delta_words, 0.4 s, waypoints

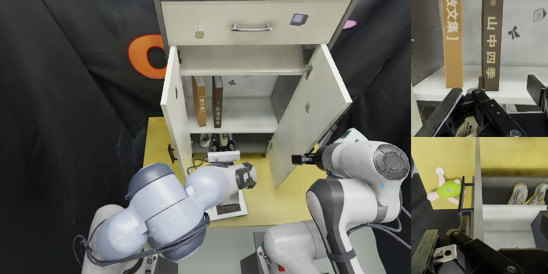R 336 707 346, -4 89 46, -100 -2 -4, 88. L 60 940 583, -5 7 100, 100 -3 5, 56. Camera 1343, -2 85 53, 100 2 0

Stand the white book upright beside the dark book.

R right 0 close 1 L right 1 down 74 near 15 tipnear 16 ccw 4 open 13
